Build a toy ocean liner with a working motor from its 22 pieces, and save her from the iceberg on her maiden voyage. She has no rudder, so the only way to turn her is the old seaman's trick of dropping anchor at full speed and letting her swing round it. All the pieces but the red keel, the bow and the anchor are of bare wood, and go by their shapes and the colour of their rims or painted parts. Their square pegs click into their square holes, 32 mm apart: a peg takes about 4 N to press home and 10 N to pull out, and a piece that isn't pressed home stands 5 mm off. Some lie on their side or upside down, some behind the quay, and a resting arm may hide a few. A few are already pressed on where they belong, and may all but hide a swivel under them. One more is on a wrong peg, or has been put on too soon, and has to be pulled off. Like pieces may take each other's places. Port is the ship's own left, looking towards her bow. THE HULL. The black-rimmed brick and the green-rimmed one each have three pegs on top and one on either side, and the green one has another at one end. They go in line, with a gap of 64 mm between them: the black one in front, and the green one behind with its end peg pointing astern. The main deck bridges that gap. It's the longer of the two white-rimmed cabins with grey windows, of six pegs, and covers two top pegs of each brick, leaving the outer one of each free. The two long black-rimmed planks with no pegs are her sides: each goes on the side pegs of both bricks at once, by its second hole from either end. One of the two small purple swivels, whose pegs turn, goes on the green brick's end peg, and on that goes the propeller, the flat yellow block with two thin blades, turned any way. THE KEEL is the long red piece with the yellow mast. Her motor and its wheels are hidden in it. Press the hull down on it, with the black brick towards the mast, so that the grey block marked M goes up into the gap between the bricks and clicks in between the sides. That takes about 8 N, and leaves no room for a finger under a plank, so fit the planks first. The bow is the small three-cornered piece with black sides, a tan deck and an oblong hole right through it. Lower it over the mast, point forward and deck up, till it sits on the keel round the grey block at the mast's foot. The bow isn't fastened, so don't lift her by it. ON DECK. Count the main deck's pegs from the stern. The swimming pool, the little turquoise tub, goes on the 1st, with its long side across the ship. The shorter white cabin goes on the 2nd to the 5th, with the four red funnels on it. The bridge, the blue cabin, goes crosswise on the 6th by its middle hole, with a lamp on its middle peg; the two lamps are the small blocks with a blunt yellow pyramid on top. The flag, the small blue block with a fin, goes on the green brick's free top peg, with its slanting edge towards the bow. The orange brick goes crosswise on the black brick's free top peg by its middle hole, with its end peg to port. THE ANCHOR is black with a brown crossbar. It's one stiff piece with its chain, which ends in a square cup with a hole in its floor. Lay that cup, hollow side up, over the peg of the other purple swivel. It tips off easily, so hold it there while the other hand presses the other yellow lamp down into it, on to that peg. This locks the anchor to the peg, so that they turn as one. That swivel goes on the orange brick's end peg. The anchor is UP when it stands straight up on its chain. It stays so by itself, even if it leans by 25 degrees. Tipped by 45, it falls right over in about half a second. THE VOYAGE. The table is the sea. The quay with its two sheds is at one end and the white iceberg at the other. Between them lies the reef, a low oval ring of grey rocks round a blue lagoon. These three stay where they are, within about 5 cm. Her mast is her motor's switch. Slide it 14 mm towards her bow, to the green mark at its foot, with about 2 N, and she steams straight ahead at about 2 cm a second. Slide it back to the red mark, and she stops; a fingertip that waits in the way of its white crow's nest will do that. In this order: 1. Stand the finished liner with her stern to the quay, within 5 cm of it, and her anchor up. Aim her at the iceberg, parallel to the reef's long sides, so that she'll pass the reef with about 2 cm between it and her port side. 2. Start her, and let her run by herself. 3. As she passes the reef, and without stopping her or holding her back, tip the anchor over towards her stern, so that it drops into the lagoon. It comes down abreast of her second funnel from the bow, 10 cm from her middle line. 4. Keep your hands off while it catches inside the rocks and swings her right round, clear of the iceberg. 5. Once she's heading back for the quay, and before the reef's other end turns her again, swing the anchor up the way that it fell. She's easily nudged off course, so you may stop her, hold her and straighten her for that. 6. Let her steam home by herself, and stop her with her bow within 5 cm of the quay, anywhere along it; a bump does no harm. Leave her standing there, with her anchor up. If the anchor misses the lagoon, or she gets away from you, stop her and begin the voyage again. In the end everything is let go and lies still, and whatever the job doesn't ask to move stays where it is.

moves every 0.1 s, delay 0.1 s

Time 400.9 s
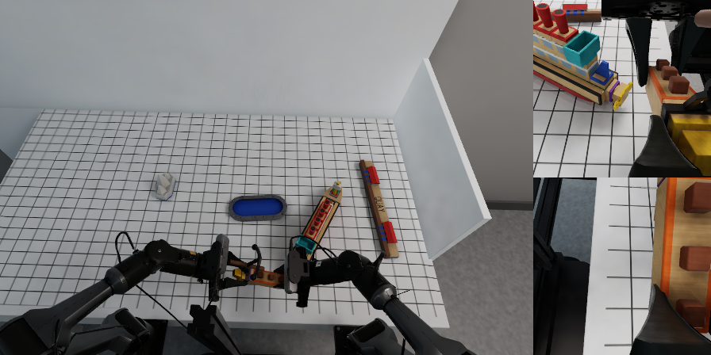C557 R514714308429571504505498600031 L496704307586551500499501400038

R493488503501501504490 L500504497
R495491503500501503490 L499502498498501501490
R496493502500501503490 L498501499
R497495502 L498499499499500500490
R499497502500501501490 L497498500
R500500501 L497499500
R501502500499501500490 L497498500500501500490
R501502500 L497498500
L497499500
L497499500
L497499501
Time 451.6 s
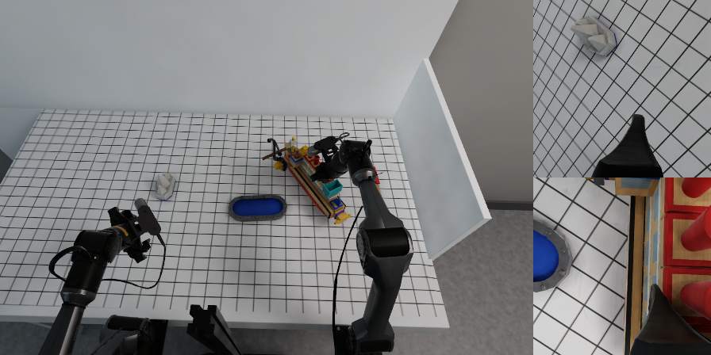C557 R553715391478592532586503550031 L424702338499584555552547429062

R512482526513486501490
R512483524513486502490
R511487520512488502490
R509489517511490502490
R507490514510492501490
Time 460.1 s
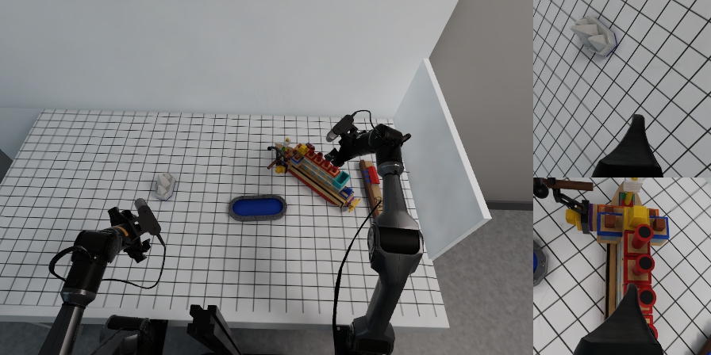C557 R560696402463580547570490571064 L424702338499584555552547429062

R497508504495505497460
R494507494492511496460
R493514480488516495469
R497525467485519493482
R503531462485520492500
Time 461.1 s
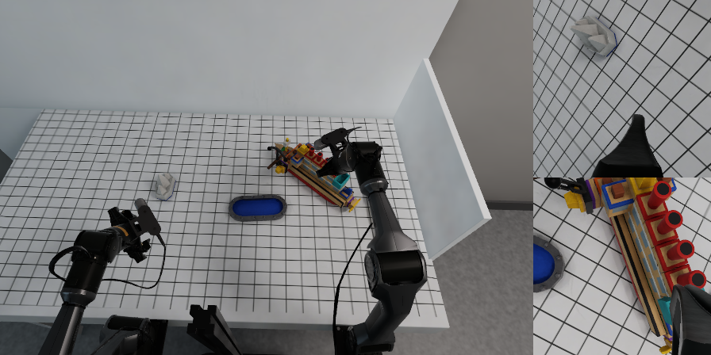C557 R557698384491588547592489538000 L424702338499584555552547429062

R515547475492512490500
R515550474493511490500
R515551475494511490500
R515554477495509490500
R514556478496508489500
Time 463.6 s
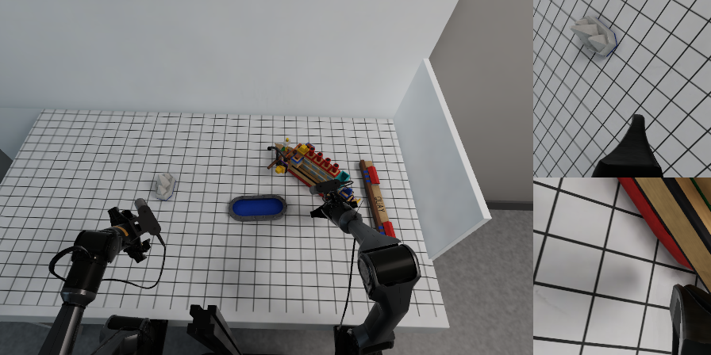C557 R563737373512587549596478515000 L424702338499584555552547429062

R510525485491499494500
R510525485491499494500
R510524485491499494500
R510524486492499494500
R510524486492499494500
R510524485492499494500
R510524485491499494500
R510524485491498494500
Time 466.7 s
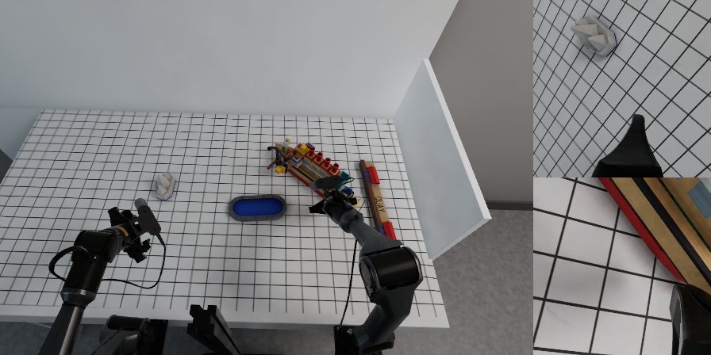C557 R561734375510584553597481513000 L424702338499584555552547429062

R507517491494499495500
R507517491494499496500
R508521489493499494500
R509524488492499493500
R509524488492499493500
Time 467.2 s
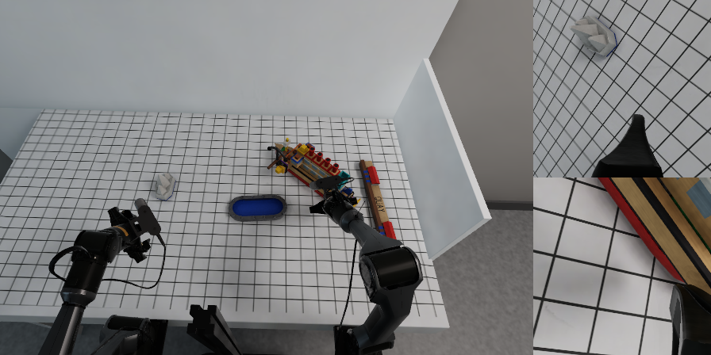C557 R562734376511584553597479513000 L424702338499584555552547429062

R510525487492499493500
R510526487491499493500
R510527486491499493500
R510527486491499492500
R510527486491499492500
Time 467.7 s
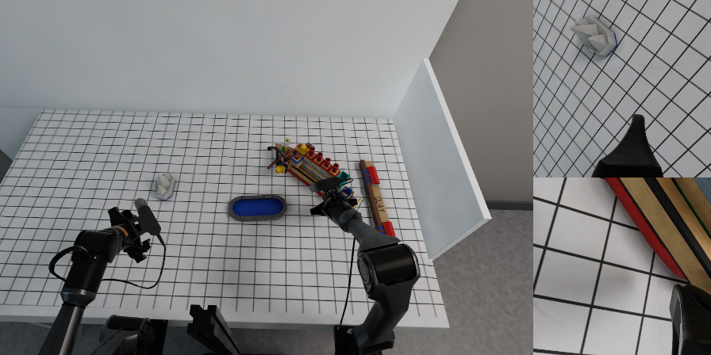C557 R563737375513585551596477514000 L424702338499584555552547429062

R510525486491499493500
R509523486492499494500
R508520486493499494500
R507520487493499495500
R507519487493500495500
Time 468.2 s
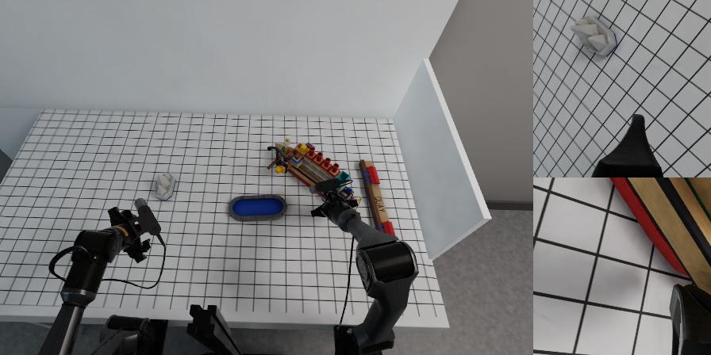C557 R564738375515586549596475515000 L424702338499584555552547429062

R506519488493500495500
R506519488493500495500
R507518488493499495500
R507517488493499495500
R507517488493499495500
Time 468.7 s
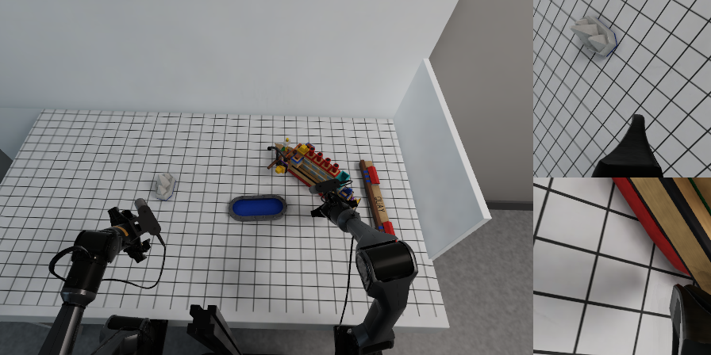C557 R564739374515586549596475515000 L424702338499584555552547429062

R506517488493499495500
R506517488493499496500
R506517488494499496500
R506517488494499495500
R506517489494499496500
R506517489494499496500
R505517489494499496500
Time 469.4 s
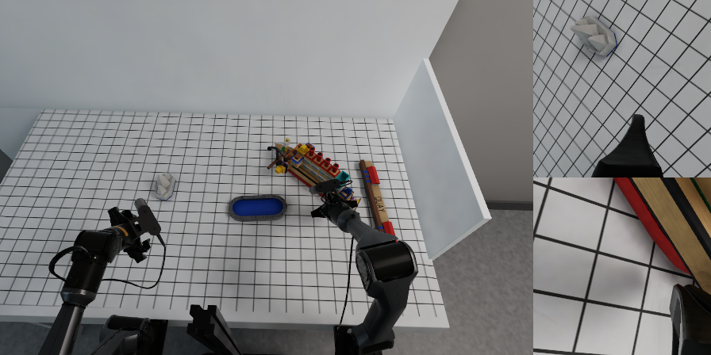C557 R564739374515586549596474515000 L424702338499584555552547429062

R505517489494499496500
R505517489494499496500
R505517489494499496500
R505517489494499496500
R500500500500500500500
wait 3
R501502499
R501502499
R501502499
hold
hold
R501502499
hold
R503502501
R505502504
R504502504
R505504504
R505506504
R505507503
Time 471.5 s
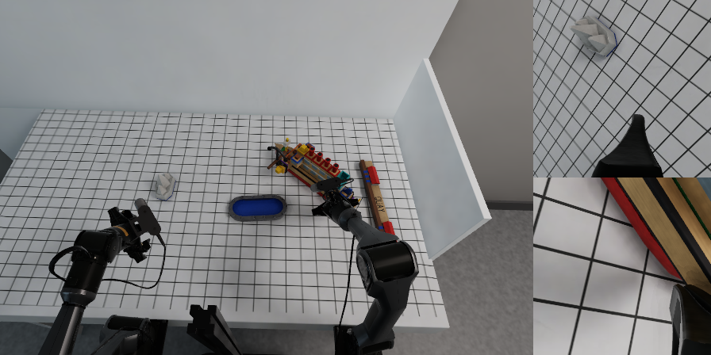C557 R565738376515585550596475514000 L424702338499584555552547429062

R503506501
R502505500
R502505499
R502505499
R502506499
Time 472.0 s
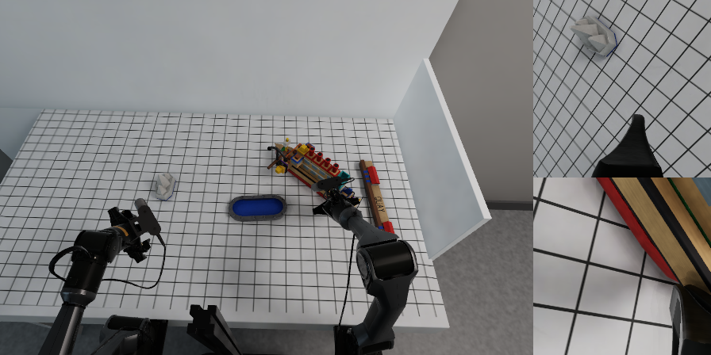C557 R565738377515585550596475514000 L424702338499584555552547429062

R502506499
R502505499
R502505499
R502506499
R502506499
R502505499
R502505499
R504506502499499499500
R506506504499498499500
R508506505499495499500
R509505505499493499500
R509505504498492499500
R509505504498492499500
R508505505499491499500
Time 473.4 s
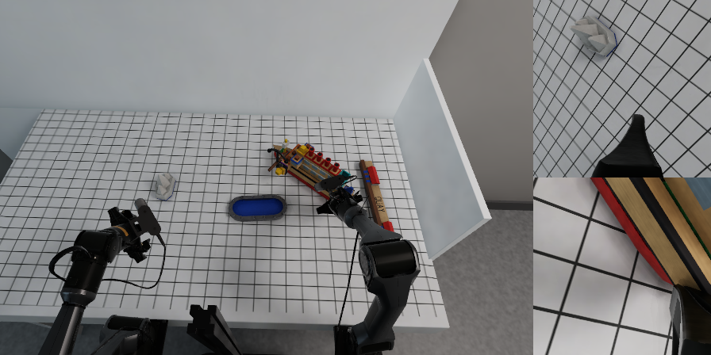C557 R568738379511585551594475522000 L424702338499584555552547429062

R508505505499491499500
R508505505499491499500
R508505506499491500500
R508505506499492500500
R508504506499492500500
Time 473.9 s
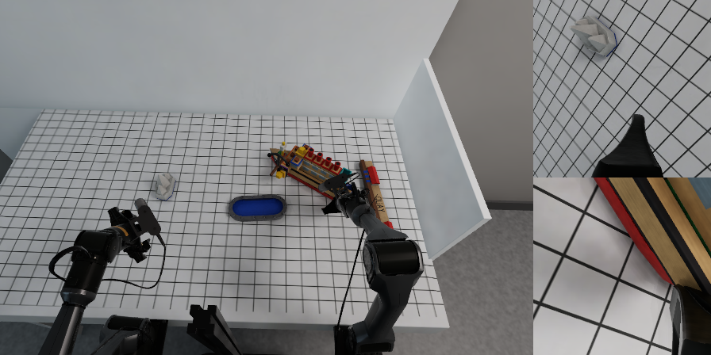C557 R571738381504586551591475534000 L424702338499584555552547429062

R507504506499492499500
R507504507499491499500
R508504507500491499500
R507504507500491499500
R507504507500491499500
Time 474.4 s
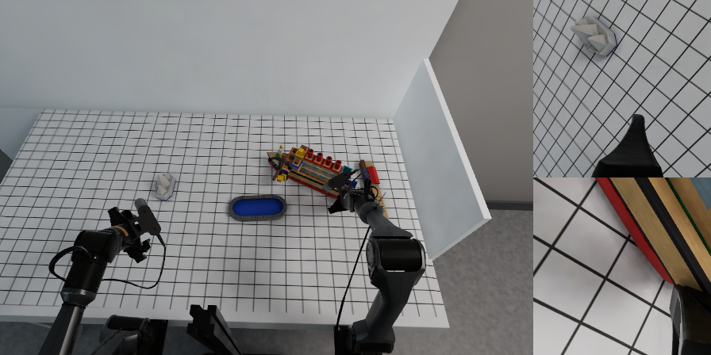C557 R574739383499586551586475544000 L424702338499584555552547429062

R507504507499492500500
R507504507499492500500
R506504507499492500500
R506505506499491500500
R505505505498491500500
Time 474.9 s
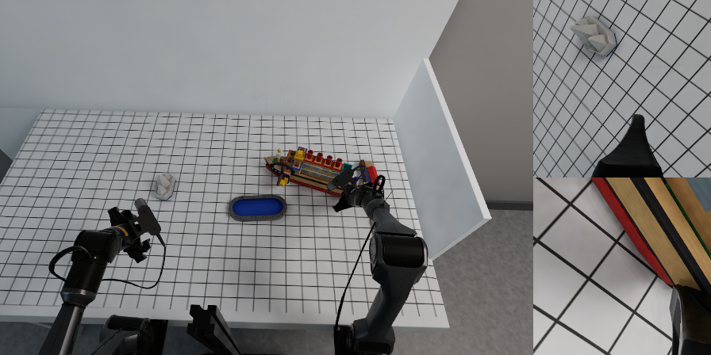C557 R576738386493585552580474554000 L424702338499584555552547429062

R505505505498491500500
R505505505498492500500
R504505505498492500500
R504505505498491500500
R504505505498491500500
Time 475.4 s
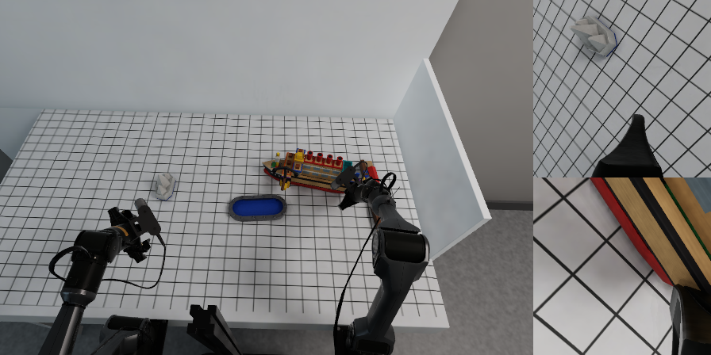C557 R578738389487585551573474563000 L424702338499584555552547429062

R504506505498491500500
R503506505498492500500
R503505505498492501500
R502506504498492501500
R502506504498492501500
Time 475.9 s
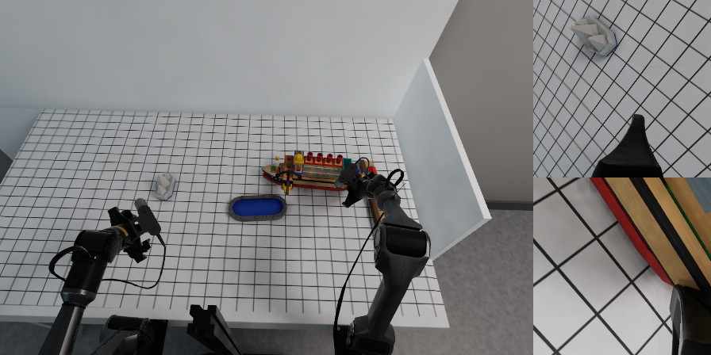C557 R580738393482585549566473571000 L424702338499584555552547429062

R501505502498495501500
R500506499497497501500
R499506498
R499506497
R500506497
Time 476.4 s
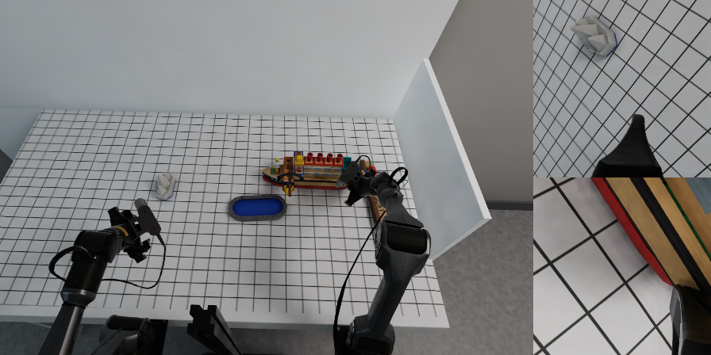C557 R580738394480585548562474574000 L424702338499584555552547429062

R500506497
R500506497
R500506497
R500506497
R500506497
R500505497
R499504498
R500502499
hold
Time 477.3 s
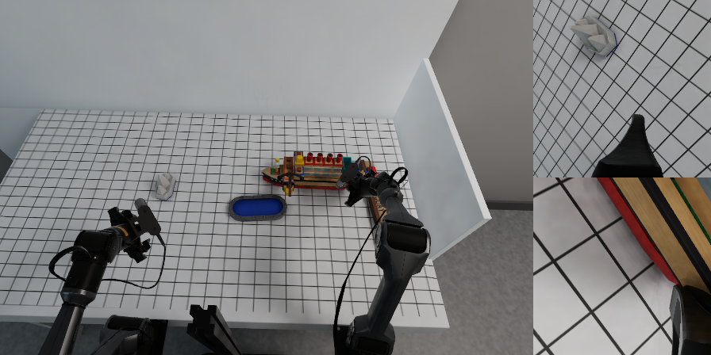C557 R580739393479586546562476574000 L424702338499584555552547429062

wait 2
R500500501500499500500
R501500502500498500500
R501501503500496500500
R501501504500496500500
R501500504500495500500
R500499505501496500500
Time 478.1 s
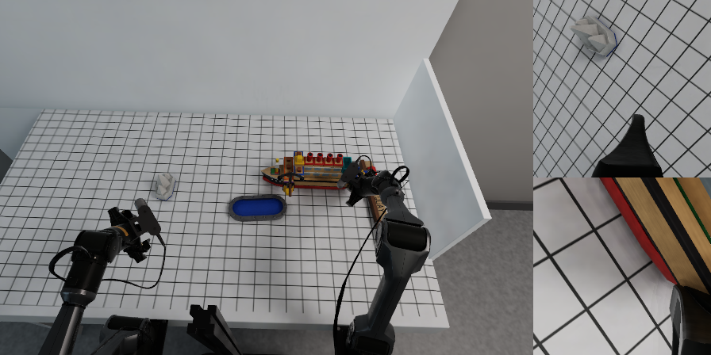C557 R581740394477587545559476577000 L424702338499584555552547429062

R500499505501496500500
R500499505501496500500
R500499504
R499499503
R499499502
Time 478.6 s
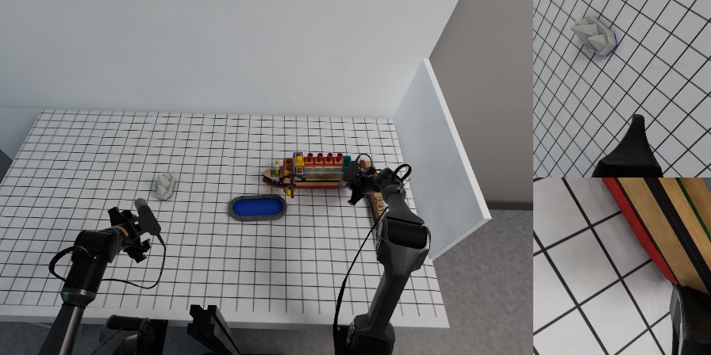C557 R581740395475587544555475580000 L424702338499584555552547429062

R499499502
R499499501
R499499501
R499499501
R498499501
R498499501
R499499501
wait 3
R499499502
R499499503500498501500
R500499504
R500499505500497500500
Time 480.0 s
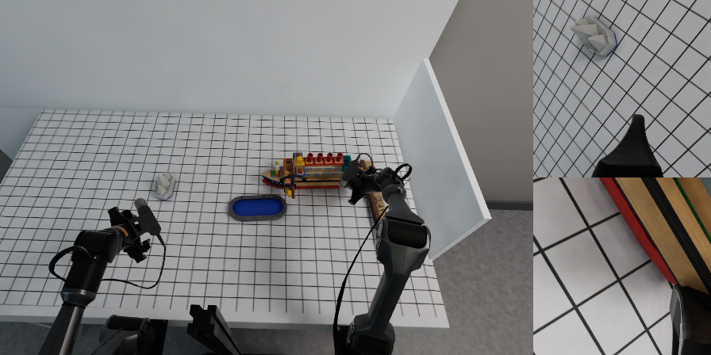C557 R581740396474586544554476580000 L424702338499584555552547429062

R500499503
hold
hold
hold
R501496493 L505498511501501500460
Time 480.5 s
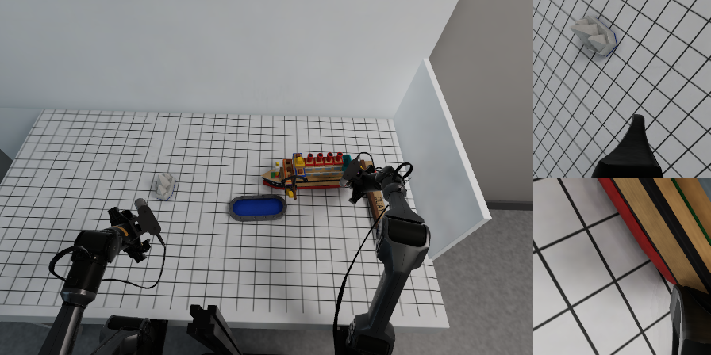C557 R581740397474586543553476581000 L424702338499584555552547429062

R503492484 L510496522502503500460
R505486482 L516493533504504501460
R505479485 L520491539505504501473
R504477489 L522491540505504501487
R496472490500502502500 L525493539505504500500
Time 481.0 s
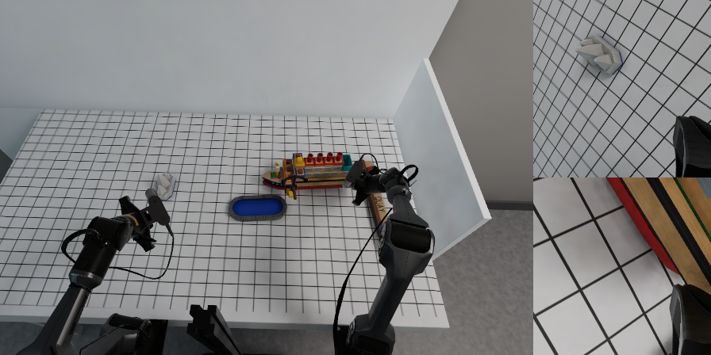C557 R583734393474586544553474581000 L430702349501583555547548426000

R490467491499503503500 L527495538505504500500
R486463492499505503500 L529495537505504500500
R480460493498506503500 L532496535505505500500
R477458495498507503500 L534497534506505500500
R474459495497508504500 L535498532506505499500
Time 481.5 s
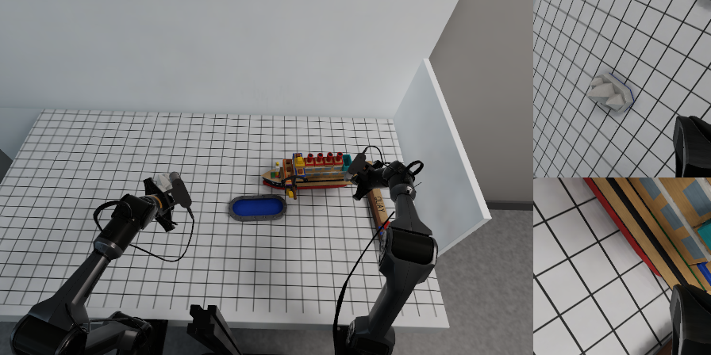C557 R578721391473585545559478578000 L443702362504581558541552425000

R482471495498506503500 L524497523505503499500
R480473495497508502500 L525498521504504499500
R477472496497510502500 L530499522504504499500
R471467496496513503500 L537501525505505498500
R478474497498509503500 L527499519504504498500
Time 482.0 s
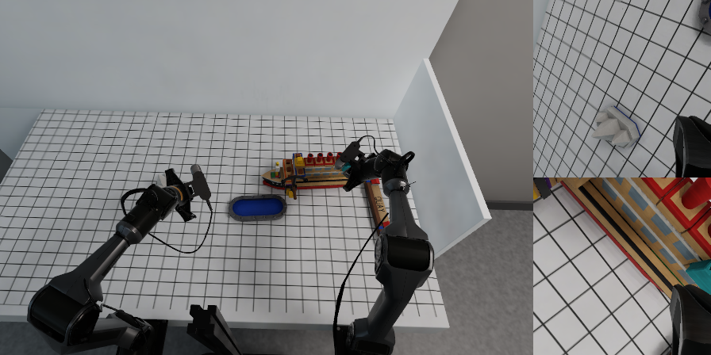C557 R569710390475587543568484571000 L455704370508579561537554424000

R477478498498511503500 L527500517504504498500
R475479499498513502500 L532502518504504498500
R472477500497515503500 L537504519504505498500
R465478501497517503500 L537505519504505498500
R462482503498519504500 L535505517504505498500
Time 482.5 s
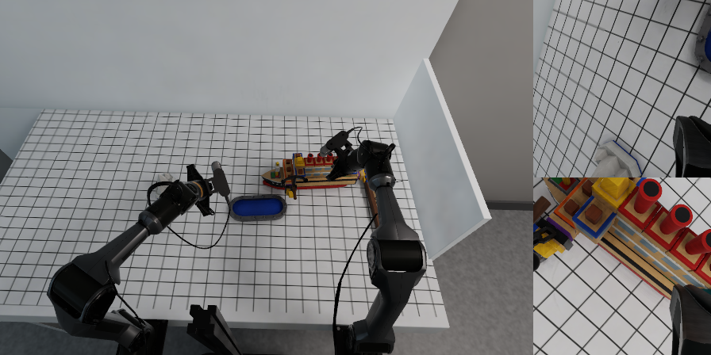C557 R557701391478587544580490559000 L467708376513578562533555423000

R469489504498516503500 L527503514504504498500
R468498506498516503500 L520502511504503498500
R466503508498516503500 L514501510503502498500
R466505509499517504500 L512500509503501498500
R463510509499515504500 L509498507
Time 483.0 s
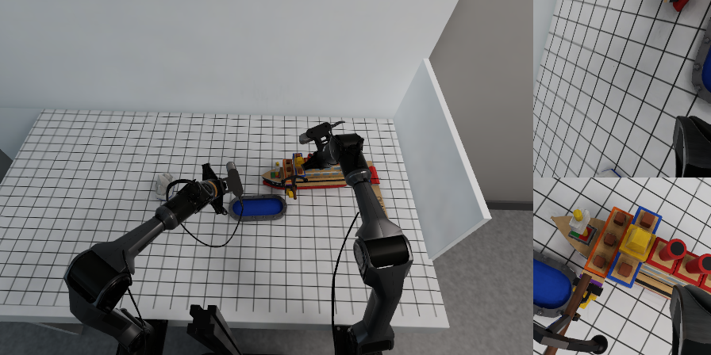C557 R542699394484587546591495540000 L475712379516576562531556423000

R464513510500513503500 L506495505
R467514510501512503500 L504494504
R477510508501509502500 L503494503
R482510508502506502500 L503494503
R485509509503505501500 L503494503
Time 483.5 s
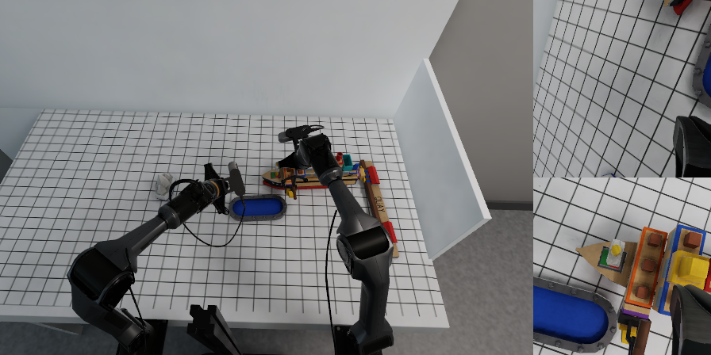C557 R530705396488588546596499527000 L476712379516576563531557424000

R486509509503504501500 L503494503
R487508508503503501500 L503494503
R489506507503502501500 L503494503
R492503506503502501500 L503495503
R494503506 L502497502
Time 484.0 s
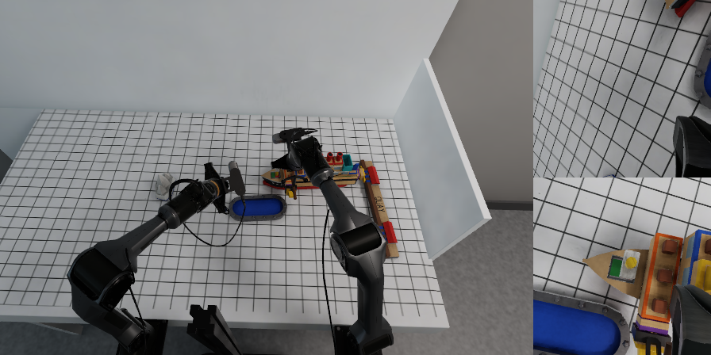C557 R527709398489588547597500523000 L476711380517575564531557424000

R495504506 L501498501
R495505506
R494506506
R495504505
R497502504
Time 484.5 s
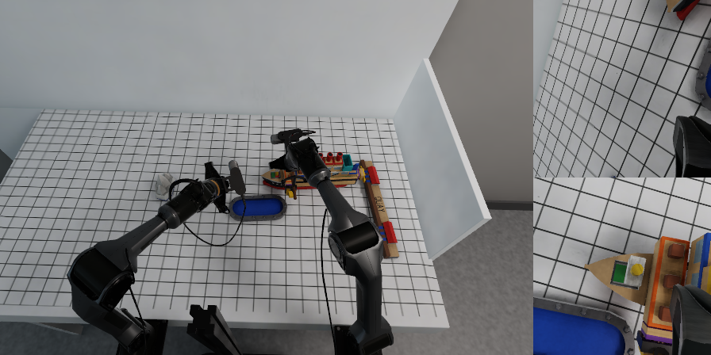C557 R525712399489587547598500522000 L476711380517575564531557424000

R498500503
R498499503
R498499502
R498499502
R498499502
R498499502
R498499502
R498499502
R499499502
hold
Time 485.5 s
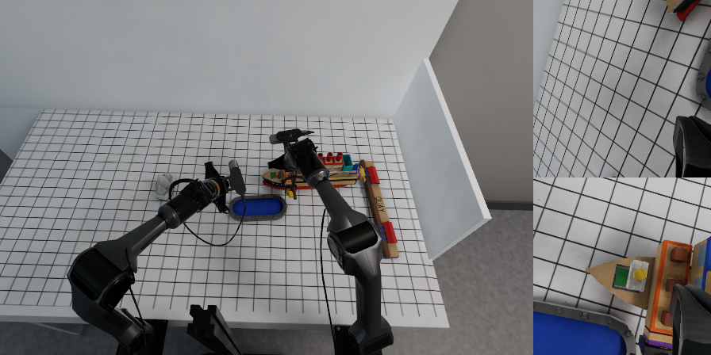C557 R525712400489587549598500522000 L476710380517575564531558424000

hold
hold
R499506503
R498512506
R497515508
R497515508
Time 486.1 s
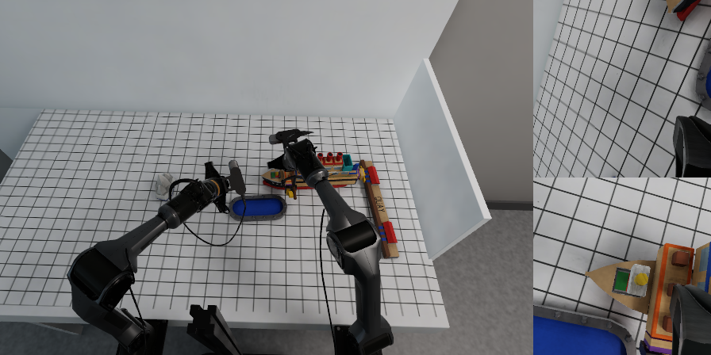C557 R524714401489586549598500522000 L476710380517575564531558424000

R498512508
R498509508
R496504507
R494501505
R493499503
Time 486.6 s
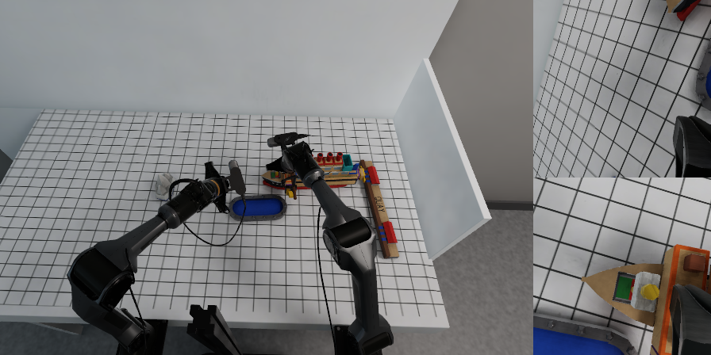C557 R524719403490587548598499522000 L476710380517575564531558424000

R492498502
R490497501
R490498500
R489498499
R487499498
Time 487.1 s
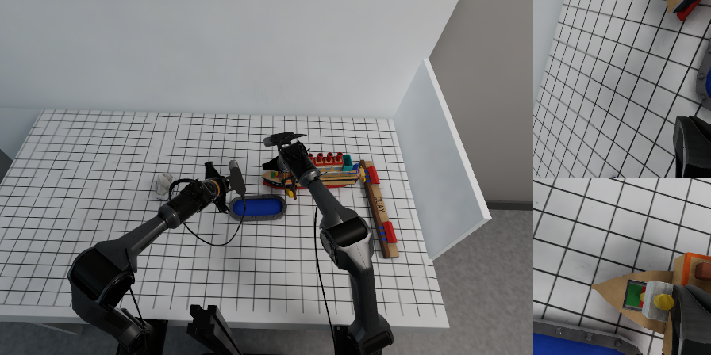C557 R521719404490586549598499521000 L476710380517575564531558424000

R484499498
R481499497
R484490492
R492482488
R497474484
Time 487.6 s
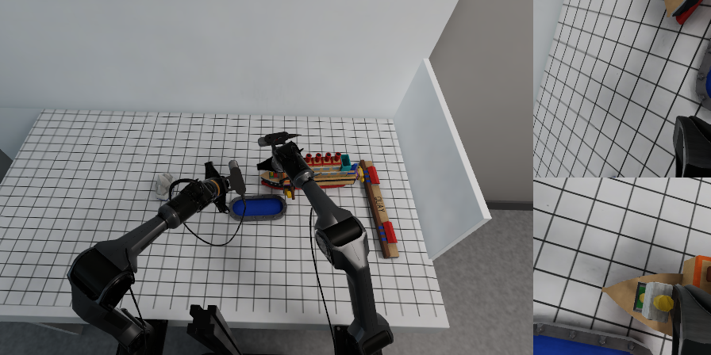C557 R516719403490587549598499522000 L476710380517575564531558424000

R498466482
R499462481
R498463481
R498468484
R499473486
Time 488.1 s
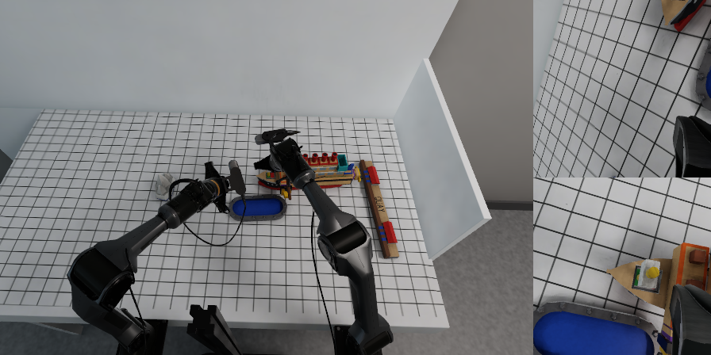C557 R514707397489587549597499522000 L476710380517575564531558424000

R501482491
R502488495
R502492497
R502493497
R502493498
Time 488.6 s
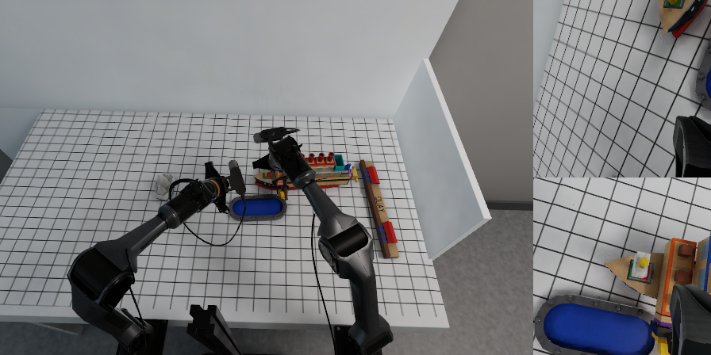C557 R514704395490587549597499522000 L476710380517575564531558424000

R502493498
R502493498
R502493498
R502493498
R502493498
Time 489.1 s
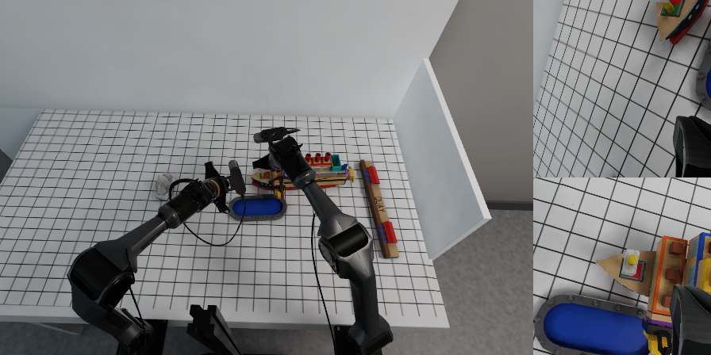C557 R514704395490587549598499522000 L476710380517575564531558424000

R501495499
R500497499
hold
hold
hold
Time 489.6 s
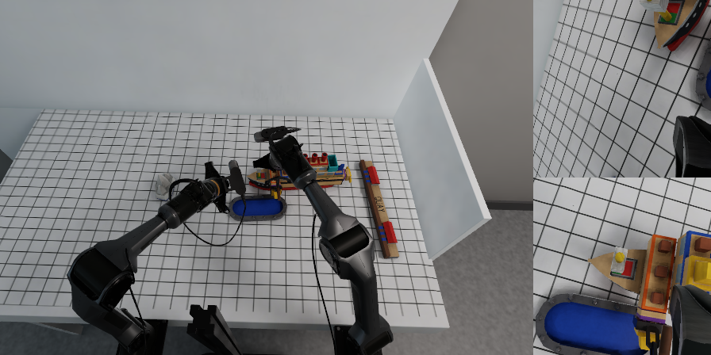C557 R514703395490587549598499522000 L476710380517575564531558424000

hold
hold
hold
hold
hold
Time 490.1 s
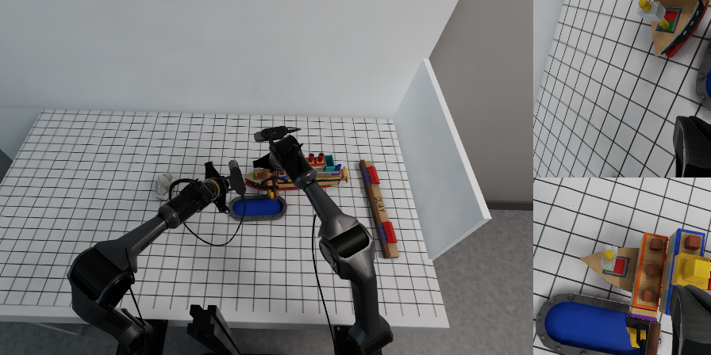C557 R514703394490586549598499522000 L476710380517575564531558424000

hold
hold
hold
hold
hold
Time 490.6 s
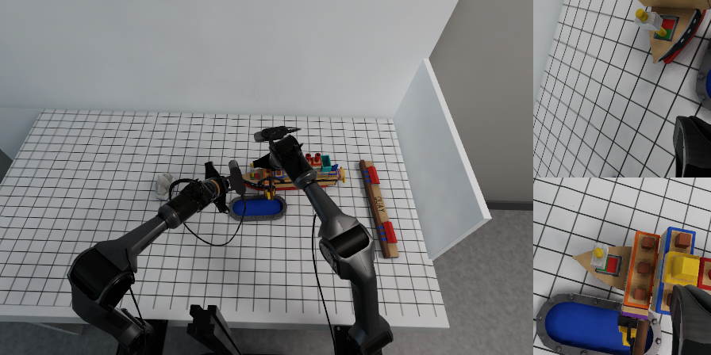C557 R514703394490586549598499522000 L476710380517575564531558424000

hold
hold
hold
hold
hold
